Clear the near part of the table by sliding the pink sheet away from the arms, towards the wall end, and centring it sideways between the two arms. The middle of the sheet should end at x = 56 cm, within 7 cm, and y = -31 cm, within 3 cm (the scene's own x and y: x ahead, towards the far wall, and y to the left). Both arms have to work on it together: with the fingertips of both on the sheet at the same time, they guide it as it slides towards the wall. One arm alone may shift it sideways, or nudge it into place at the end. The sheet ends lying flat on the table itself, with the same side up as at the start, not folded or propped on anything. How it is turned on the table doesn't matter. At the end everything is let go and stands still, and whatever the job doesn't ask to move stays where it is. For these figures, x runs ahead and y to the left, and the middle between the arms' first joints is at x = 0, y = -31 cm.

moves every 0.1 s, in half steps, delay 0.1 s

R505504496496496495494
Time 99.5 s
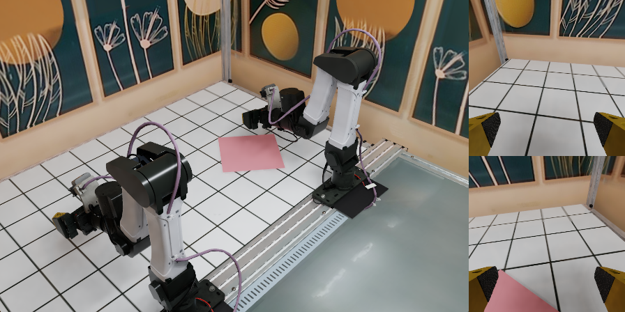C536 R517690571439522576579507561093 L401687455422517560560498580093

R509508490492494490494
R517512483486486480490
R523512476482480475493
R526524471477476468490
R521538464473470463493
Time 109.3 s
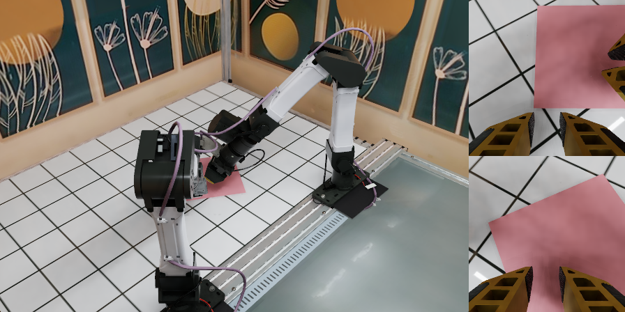C536 R481705503441579514523500597026 L466704486486577562598501520026

R513490506504508505500
R513490506504508505500
R513490506504508505500
R509492507501508504500
R505494507501506504500
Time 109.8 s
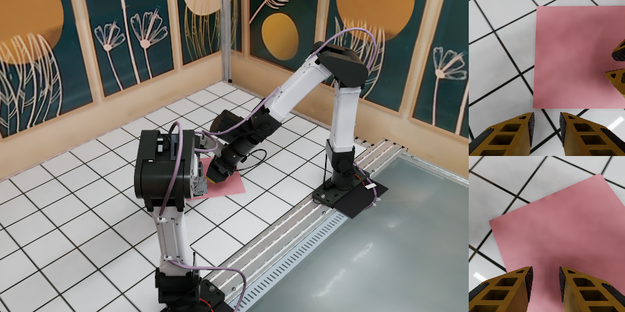C536 R482704503440579515525500597026 L466704486487577562598501520026

R502500506
R501500504
R500498504
R497498503
R497498503
R499498503
R499498503
R499498503
R497498503
R518504521501504502500 L525506516500504500500
R540510538501506502500 L550512531500506500500
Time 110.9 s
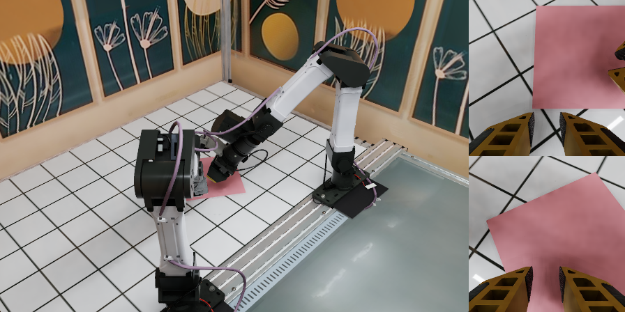C536 R483704504440579516526500597026 L467704486487577562598500520026

R535508538501506502500 L547510529
R533504543501506504500 L547508534503502501500
R533504543500502506500 L544504539505500502500
R530506534 L535502536505498502500
R533508537500498504500 L540504538506500504500
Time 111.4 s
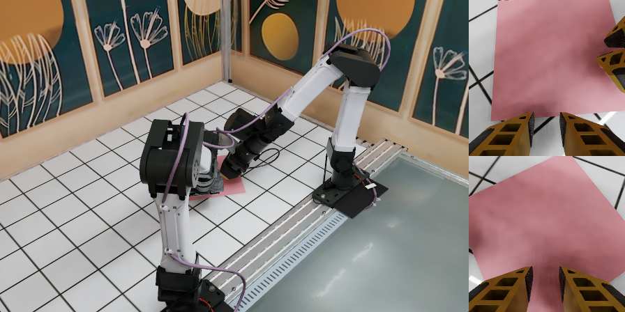C536 R493707512443579521533499594026 L480708492494580560599499512026

R530506536500496506500 L541504542508498504500
R523504528500494506500 L532500539508498504500
R507512514500494506500 L514510527508496504500
R489522498500490506500 L491520516508492504500
R495536491496490500500 L485536501501492504500
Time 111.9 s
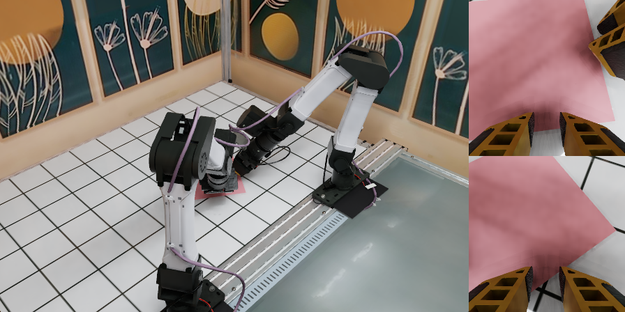C536 R501709519443579525537498593026 L488711497496580560600499509026

R507552489494490489500 L489552487493494503500
R507552489493492486500 L482554479488494502500
R502550493493492486500 L475556477485494501500
R488546502493494486500 L460552485485492501500
R476550509491494482500 L450554491484492502500
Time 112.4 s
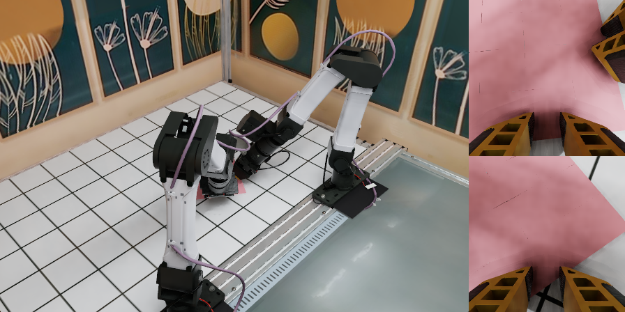C536 R500714519444579523536499593026 L488715497495581558599499510026

R456544520492494484500 L427554504484488502500
R450546527492492484500 L408554511484488504500
R449552530491492482500 L396556513483488506500
R449556530490492480500 L391558511482488509500
R463558522492492479500 L404558500480490510500
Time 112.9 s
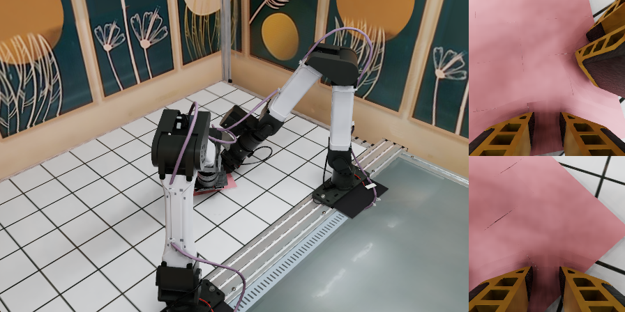C536 R487713526443579524538500592026 L479714505495580560599494516026

R466560523492492478500 L406560494478490508500
R465562526491492476500 L404558495478492508500
R469562524491492476500 L409560491477492506500
R467564527491492476500 L407558492477492506500
R467564527491492476500 L409560491475492507500
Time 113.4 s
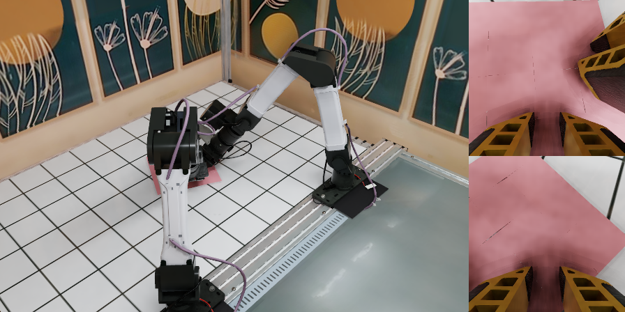C536 R473713533443579524539500592026 L465715515491579561598494521026

R471564526492492478500 L414560487475492507500
R468566529492494478500 L410562487476492505500
R464566530492494478500 L408562487478492504500
R468568529492494478500 L413562485478492504500
R466570530490494478500 L410564489479492506500
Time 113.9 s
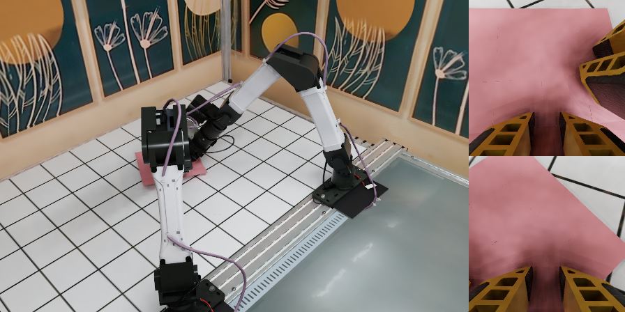C536 R460713540444579524539499592026 L452714523488579561597495525026

R465570532490494478500 L409566489481492505500
R468570529492494479500 L416566486481494505500
R466574530493494481500 L412566488480492503500
R464576530494494483500 L409568491480492503500
R467576532494494485500 L417570488480492503500
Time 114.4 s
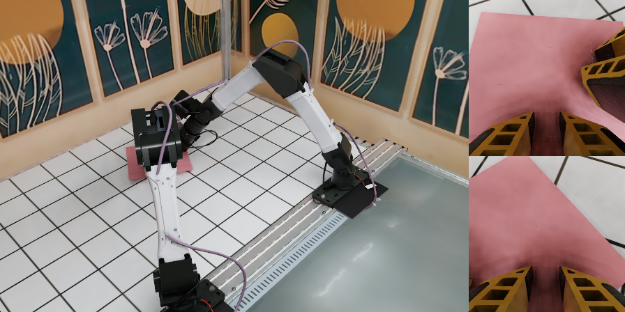C536 R447713548443578525540499592026 L439714530485577562596496529026

R465578532493494488500 L412570488482492503500
R462580535493494488500 L412572488482492503500
R465582532495494487500 L418572486482492503500
R469584531495492487500 L418572486482492503500
R472586528494492485500 L422574484481494501500
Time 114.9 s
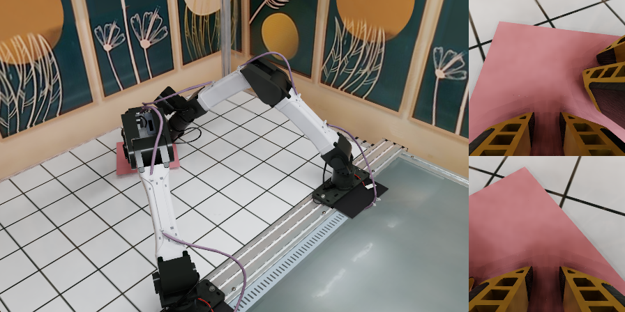C536 R433713555439575527540500592026 L425714538481574565595496532026

R476586526495494487500 L429576482483494500500
R484588521495494487500 L438576476483494500500
R489556517498494494500 L450544480491496503500
R483524517501494504500 L456512491500496506500
R492508514501492502500 L463496486498496507500
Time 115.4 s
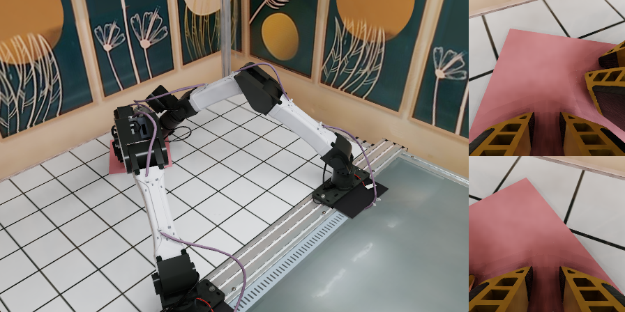C536 R425713560437572528540500592026 L417714543478572566594497534026

R496492512501492502500 L467482485498496507500
R515466512500492500511 L474458469498498505511
R533440509500490500511 L480432456498498505511
R559430504500490500526 L486422433498498505525
R572424499501490502520 L493412419500500506520
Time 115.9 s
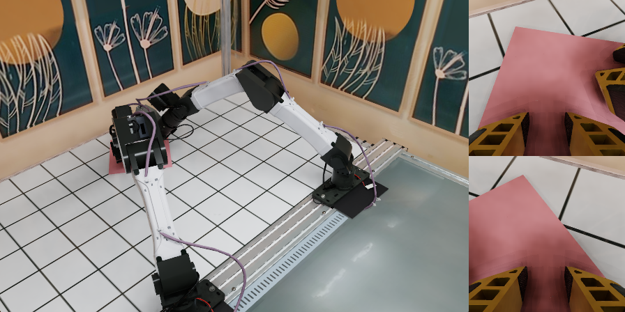C536 R429711561438573527540499592041 L416713540478573565594497535040

R552438498500490506510 L495426434503500507511
R546454498500488506519 L498442437502502506519
R542470497500488506519 L500462438500502506519
R545476496502488506511 L501472434500502504510
R526470501503490509500 L495468453504502505500
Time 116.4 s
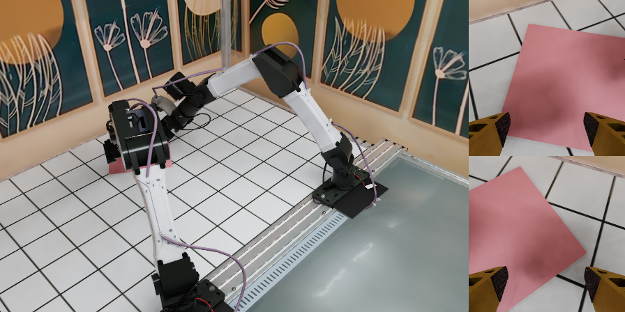C536 R443704559440576526539499592074 L418704528478574563594498535074

R529448502504488511519 L495444453507502508519
R539430501503488514519 L499428445509502507519
R530438501502488512510 L496434455509502507510
R510450505502490512500 L490444472509502507500
R492474501503490509500 L487470483507502506500
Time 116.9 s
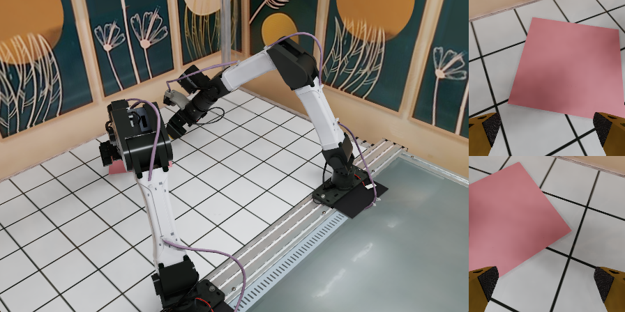C536 R452697559438575525538499593092 L420698520478574564594498535092

R492494496500490504500 L489490483
R492496496500490504500 L490492485
R491494499500490504500 L490490485
R490494497501490504500 L488488485
R491494499501492504500 L488488485
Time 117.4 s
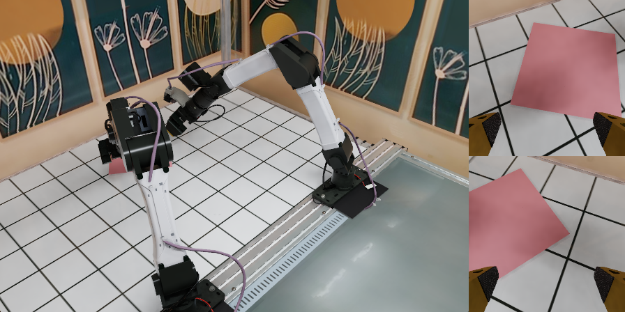C536 R452696559438574525537499593092 L420697520478573564594498535092

R491494499500492504500 L488488485
R491494499500492504500 L488488485
R491494499500492504500 L488488485
R491494499500492504500 L488488485
R491494499500492504500 L488488485
R492494501501492504500 L489484489
R493496503501494504500 L493478498506500504500
R495496504 L498480505506502504500
R495496504 L500488506
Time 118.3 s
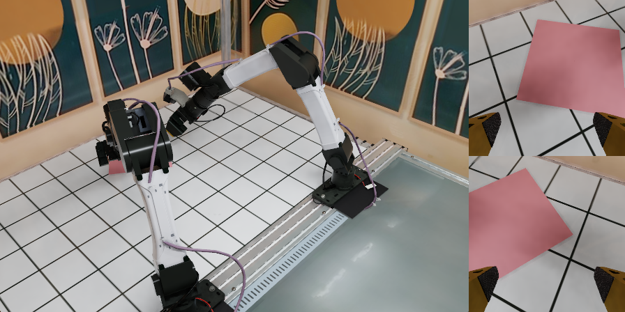C536 R452696558436574523534500594092 L419696517477573564594500535092

R495496504 L500498504
R494494507
R494494507
R496496506
R496496506
R495496504
R495496504
R495496504
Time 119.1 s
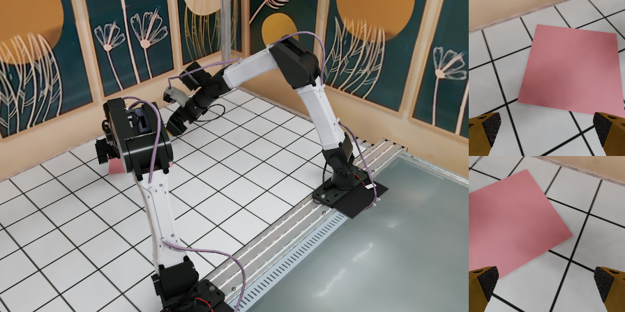C536 R452695558436573522533500594092 L419695518477572565594500534092

R495496504
R495496504
R495496504
R497498503
R497498503
R497498503
hold
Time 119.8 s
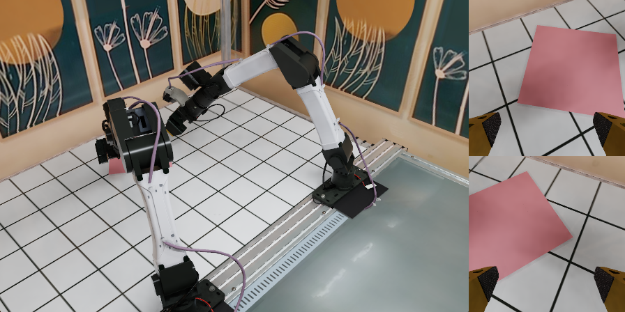C536 R452695559435573523533500594092 L418695518477572565594500534092

hold
hold
hold
hold
hold
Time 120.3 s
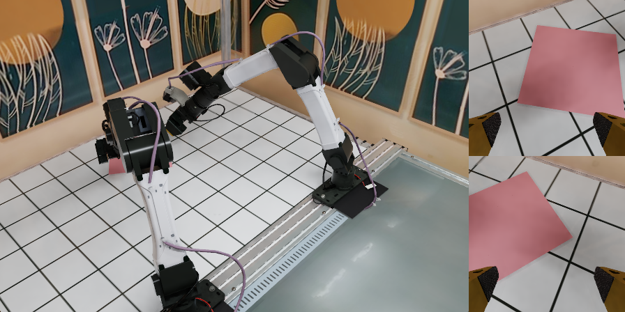C536 R452695559435573523533500594092 L418695518477572565594500534092

done
